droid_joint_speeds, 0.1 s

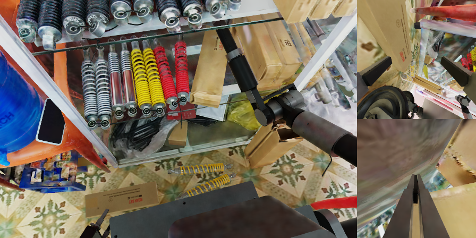R joints -32 99 79 -59 -30 86 47, 813 -285 541, 58 -44 -69, -61 -79 -2, 0. L joints -38 -69 101 -106 -144 20 43, 234 308 150, 77 -52 -38, 43 -2 90, 82. Camera 93 44 1210, 44 -11 -89, -24 -97 0

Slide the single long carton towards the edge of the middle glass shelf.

[-0.11, 0.02, -0.06, -0.23, -0.02, 0.13, -0.01, 1.00, 0.00, 0.00, 0.00, 0.00, 0.00, 0.00, 0.00, 0.00]
